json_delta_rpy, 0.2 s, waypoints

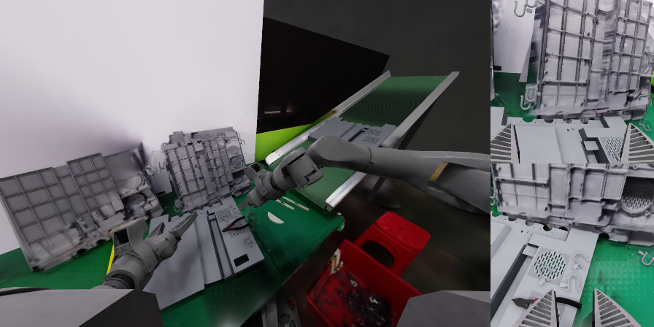R 310 19 157, 42 40 -81, 69 -72 1, 40. L 212 260 169, 92 0 -39, 14 -94 32, 119. Base. Camera -119 24 603, 87 -1 -50, 0 -100 2

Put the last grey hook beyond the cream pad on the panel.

{"done": true}
